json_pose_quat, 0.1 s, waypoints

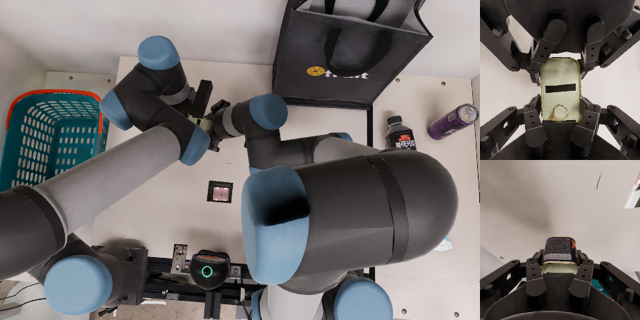R 398 78 92, 8 56 -82, -99 14 0, 49. L 405 120 95, -21 -11 -97, -97 17 19, 53. Camera 112 -39 1019, 22 2 -98, 7 -100 0
{"right": {"position": [0.398, 0.078, 0.092], "rotation": [0.224, -0.625, 0.722, 0.195], "gripper": 0.049}, "left": {"position": [0.405, 0.120, 0.095], "rotation": [0.115, 0.644, -0.756, -0.026], "gripper": 0.053}}

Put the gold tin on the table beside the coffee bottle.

{"right": {"position": [0.396, 0.076, 0.094], "rotation": [0.223, -0.624, 0.723, 0.193], "gripper": 0.009}, "left": {"position": [0.404, 0.120, 0.094], "rotation": [0.119, 0.639, -0.759, -0.026], "gripper": 0.014}}
